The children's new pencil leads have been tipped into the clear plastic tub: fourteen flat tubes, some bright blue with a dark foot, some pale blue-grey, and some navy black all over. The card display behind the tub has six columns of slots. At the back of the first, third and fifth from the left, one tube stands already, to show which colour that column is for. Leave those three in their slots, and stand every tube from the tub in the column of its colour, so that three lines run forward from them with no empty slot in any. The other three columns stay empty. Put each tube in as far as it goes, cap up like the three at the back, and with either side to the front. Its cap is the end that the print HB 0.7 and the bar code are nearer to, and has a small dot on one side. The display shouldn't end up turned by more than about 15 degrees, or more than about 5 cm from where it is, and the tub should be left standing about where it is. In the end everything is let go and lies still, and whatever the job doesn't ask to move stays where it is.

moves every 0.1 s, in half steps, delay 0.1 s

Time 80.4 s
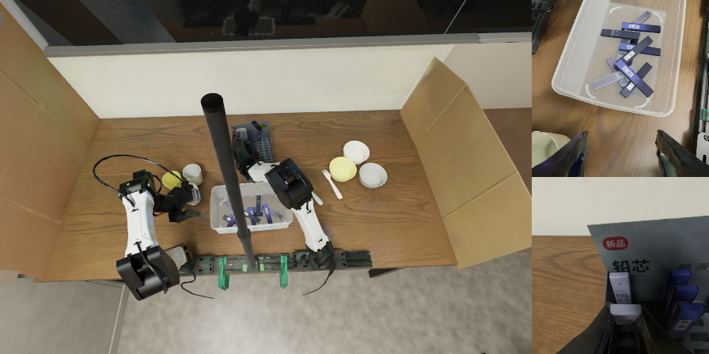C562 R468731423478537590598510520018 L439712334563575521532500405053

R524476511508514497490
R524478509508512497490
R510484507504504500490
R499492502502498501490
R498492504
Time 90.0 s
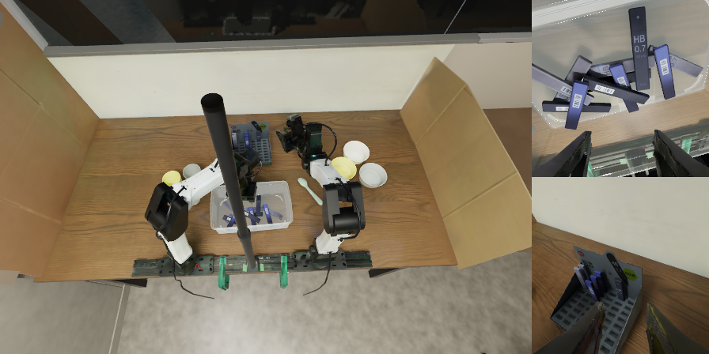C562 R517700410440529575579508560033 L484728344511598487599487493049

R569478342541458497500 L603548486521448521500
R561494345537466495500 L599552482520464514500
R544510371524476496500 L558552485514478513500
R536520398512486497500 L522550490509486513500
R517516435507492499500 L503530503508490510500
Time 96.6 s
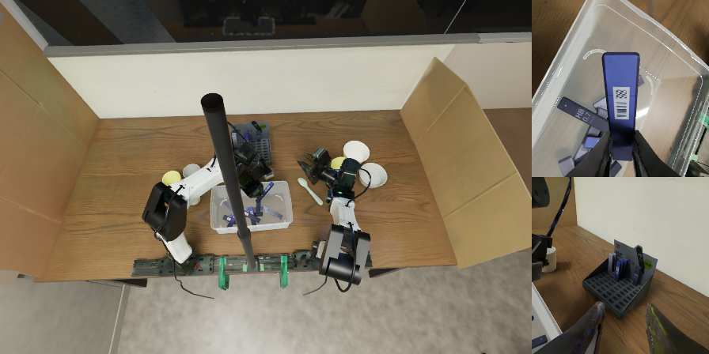C562 R530698377425511565564489576034 L495724352551585491544465417017

R375506422508466493506 L471430495581586445500
R381508414510466493500 L474432495586582447500
R392510406511466494505 L469438490585570455500
R402510402510466493500 L468442488582560461500
R424508412509470495500 L472452485564544470500
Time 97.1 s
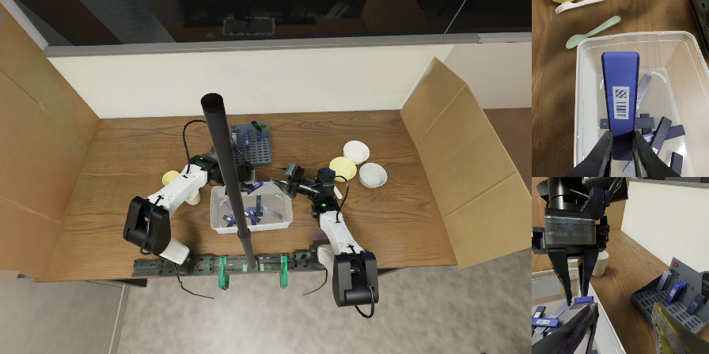C562 R504698358410511543541481589043 L486717355572569500497504400017

R440504424510474498500 L476460485548530478500
R465506457504484500500 L490468484530520483500
R482506481501492498500 L500472487519514487500
R493504497 L505474489511510490500
R493502497 L507474490509506491500
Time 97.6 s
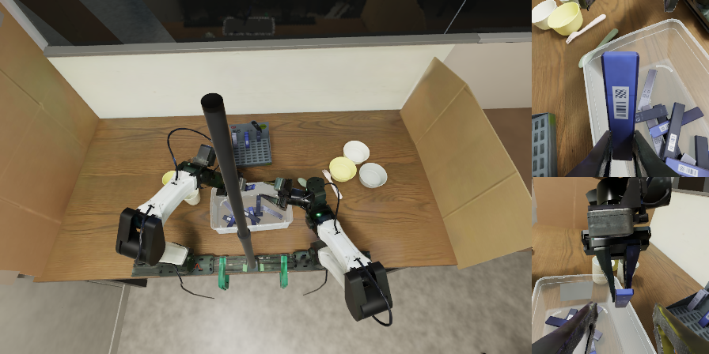C562 R496699346405510531528477593044 L481714354578563504484526405017

R493500497 L506474492506506492500
R493502497 L506476492506504492500
R495500497 L505478494505504494500
R496500500 L503486495
L501494498
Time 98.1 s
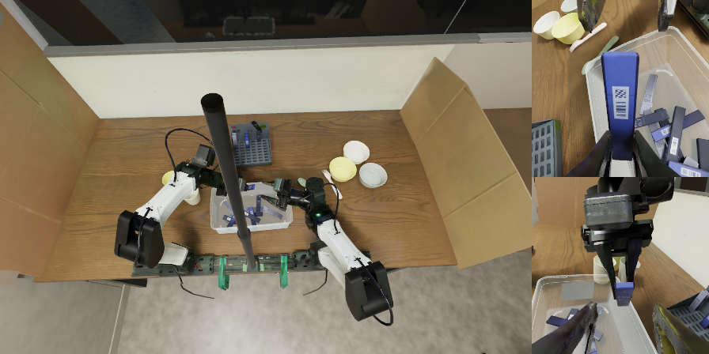C562 R495699346405510530527477593044 L482711353580560504483530406017

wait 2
R500496500
R500496500
hold
R500496500
R500496500
hold
R487486505512494503500
R475478511522490506500
R466492515516490503500
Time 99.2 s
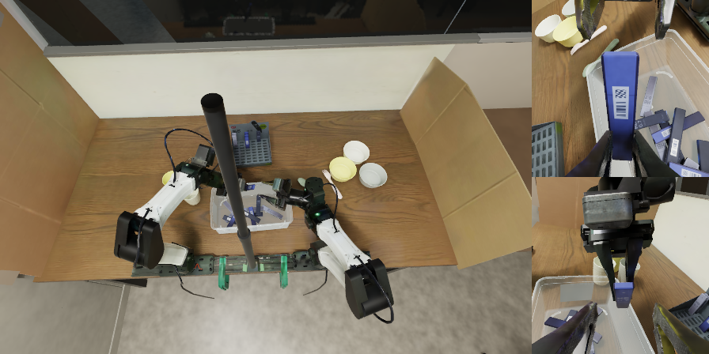C562 R494698346405508529526473593044 L482711353580559504482530406017

R466510517503492499500
R469510514499494497500
R474504512
R480496506503498499500
R485496504502498501500
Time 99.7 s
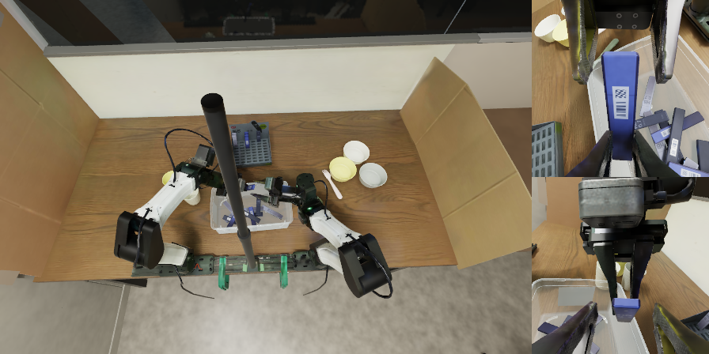C562 R487701348403509523520472594044 L482711353580559504482530406017

R491494505
R495494506
R497492505
R497490505
R497490505
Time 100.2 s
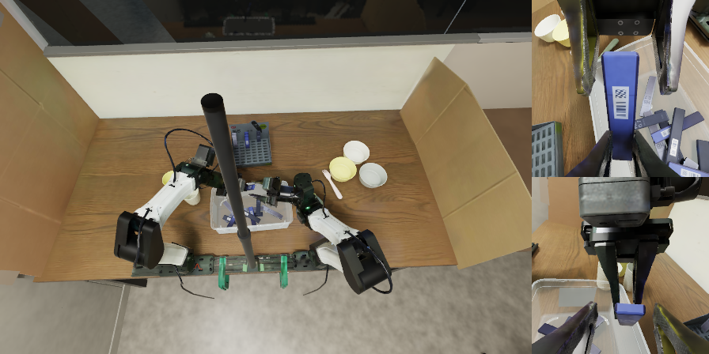C562 R486702348403510522519472594044 L482711353580559504482530406017

R497490505
R498492504502500501491
R499496502500500500491
R500498500500500500482
R500502500498500499482
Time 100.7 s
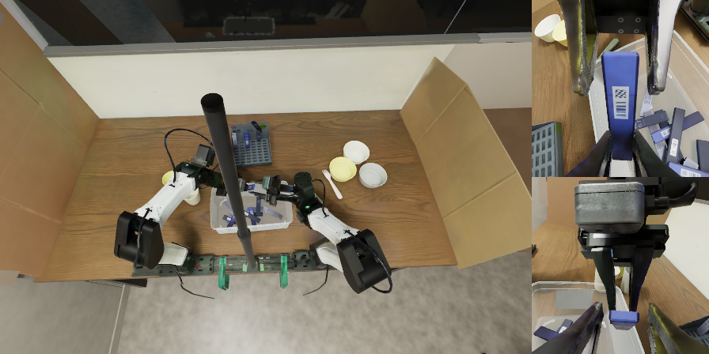C562 R486701349403509522519471594035 L482711353580559504482530406017

R500502500498500499482
R500502500498500499486
R502500501498502499487
R502500501500502500492
R502500501500502500492
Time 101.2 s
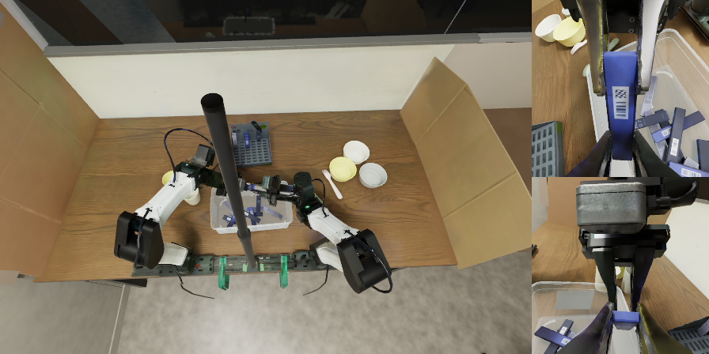C562 R485701349403509522519471594018 L482711353580559504483530406017

R502502501500502500492
hold
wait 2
L503500499500500500523
L503500499500500500523
L501500498500500500512
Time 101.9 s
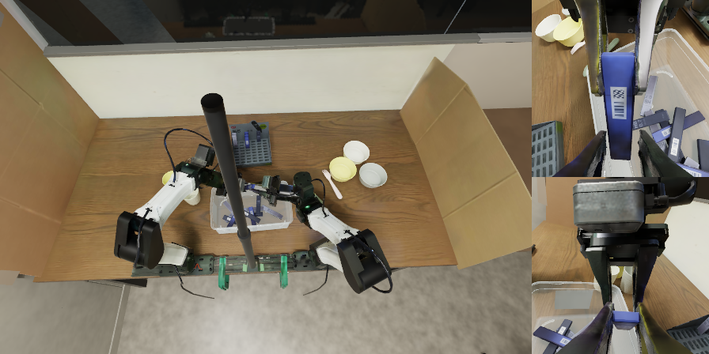C562 R485701349403509523520471594018 L482711353580559504483530406033

R501502494
R499502493
R499502493
R498506495
R498504495
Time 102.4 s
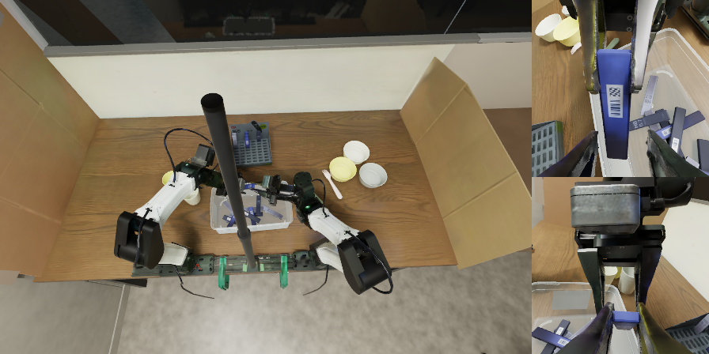C562 R486700349403509524521471593018 L482711353580559504483530406039

R500506496 L484496488495502502500
R500504496 L467492476491504505500
R501504498 L442488482492496507500
L423486495497486507500
R503506550482526501490 L405490491496476509505
R507510600464552501490 L396496483492472512505
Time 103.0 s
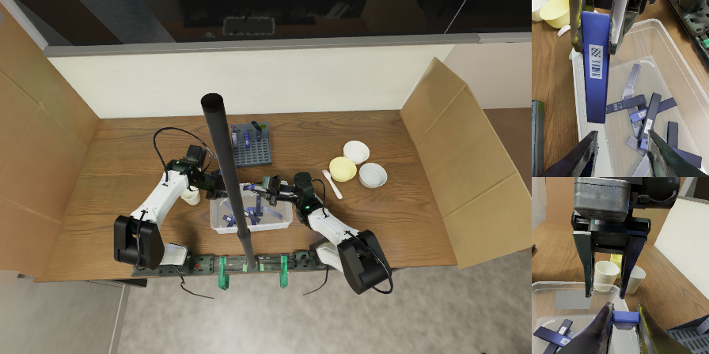C562 R486701349403509524520472594018 L471711349576565502488517402040

R503514645453570502490 L390504462486466516506
R500500672451580506490 L388514446482464516500
R503500680454586509490 L397518437481460513506
R507504680457590511490 L409522436480460510500
R514514670463590514490 L430518452488466508500
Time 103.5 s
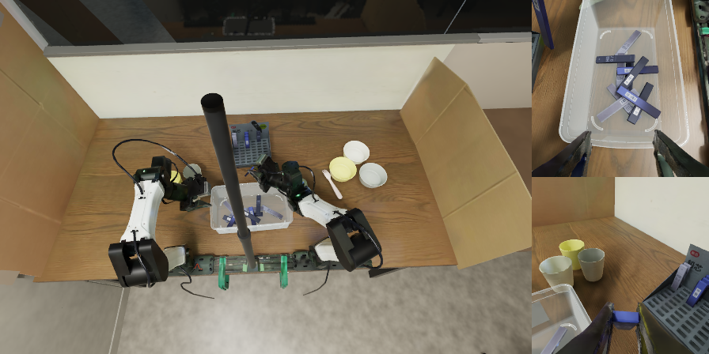C562 R484706374420522555556498583018 L448710340568572514517503401050

R517516662466590515490 L447516467493472506500
R521522649473588516490 L473514478497486503500
R522522638479586517490 L490514484496494500500
R518526623486578516490 L500514487
R512528611492572516490 L501514487
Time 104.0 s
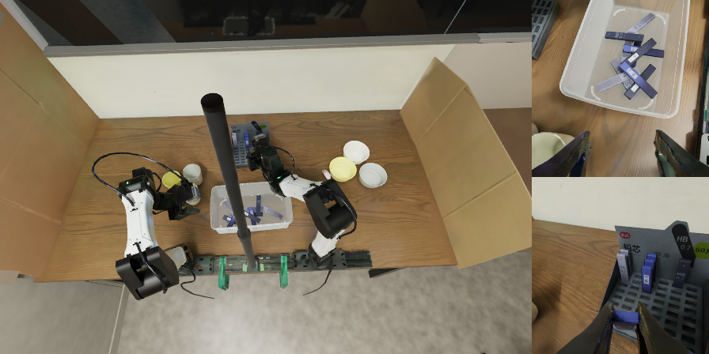C562 R484714401454535582589515544018 L439711336563575522532502405051

R497530596497554512490 L501512487
R487532584498538508490 L503512488
R487526567500524504490 L502508492
R490524555501516503490 L503504495
R493516539503510503490
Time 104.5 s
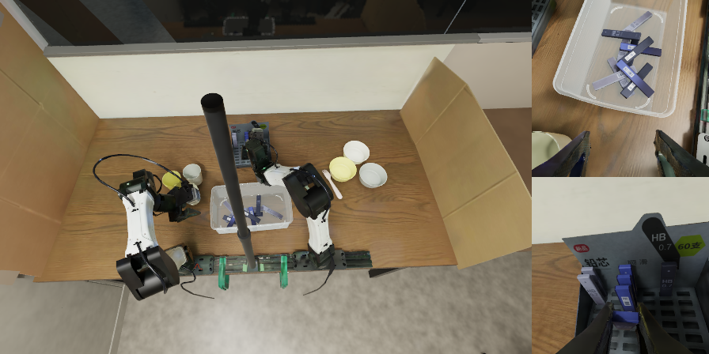C562 R482723416475537590596520519018 L439712334563575521532500405051

R495514529503506503490
R497510521504506502490
R497508521504504502490
R499510517504504502490
R498512514
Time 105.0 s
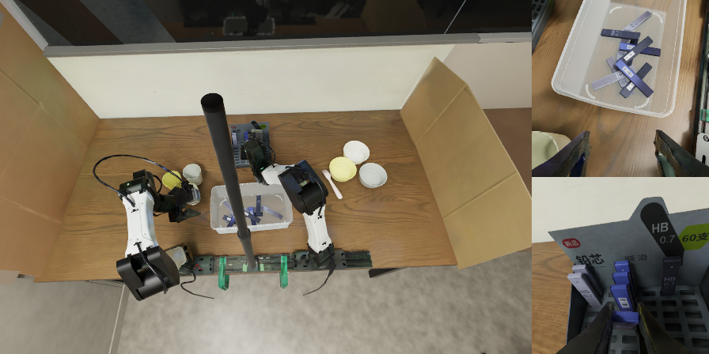C562 R481727418477537590597520517018 L439712334563575521532499405051

R499514513
R500520509
R502522505
R503522503
R503522503
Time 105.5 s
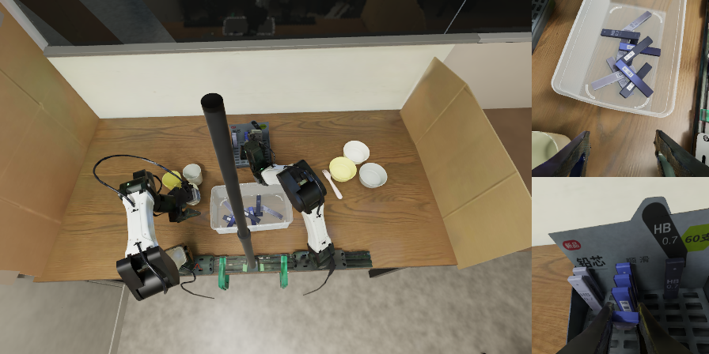C562 R481727419476535591596521517018 L439712334563575521532499405051

R504524502
R504526502
R504524502
R504524502
R502520501
R502510501
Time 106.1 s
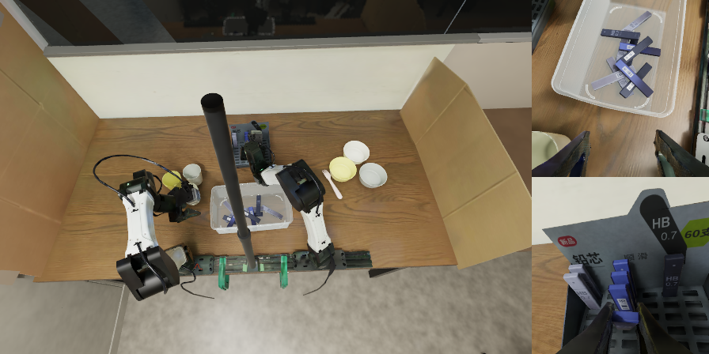C562 R481729420477535591597521516018 L439712334563575521532499405051

R502508501
R502508501
R500508500
R500508500
R500508500
R500506500
R500506500
R500506500
R500506500
R500506500
R500506500
R500506500
R500506500
R500506500
R500506500
R501500498
R499496497
R502496492
R502494486
R502496486
R503498484
R508496488500502496490
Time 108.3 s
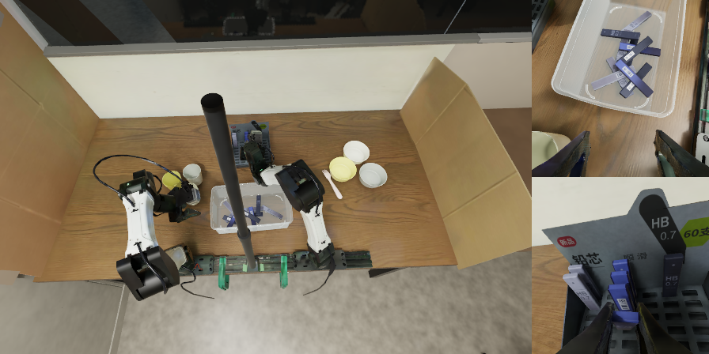C562 R481729420478534591597521515018 L439712334563575521532499405051

R512496492502504492490
R519494493503506488490
R525492494505508485490
R527492495505508480490
R530494496506506478490
